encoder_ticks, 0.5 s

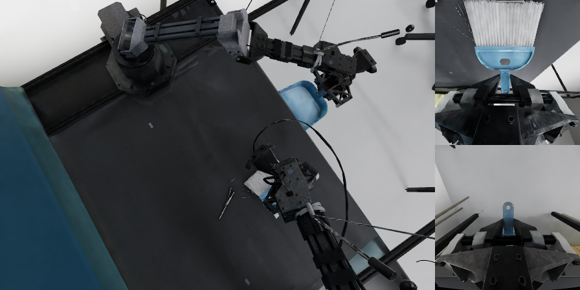R joints 51 68 -57 5 73 -41, -482 -85 -49, -12 -1 -99, 0 100 -1, 22. L joints -18 24 5 -12 83 -24, -153 136 78, -8 42 -90, -99 -17 1, 24. Camera 11 9 792, -10 -15 -98, -85 53 0
2626,2825,1399,2108,2880,1583,22,1842,2323,2106,1912,2995,1776,24

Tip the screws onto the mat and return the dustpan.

2614,2819,1397,2108,2888,1588,0,1860,2350,2050,1910,3041,1787,0
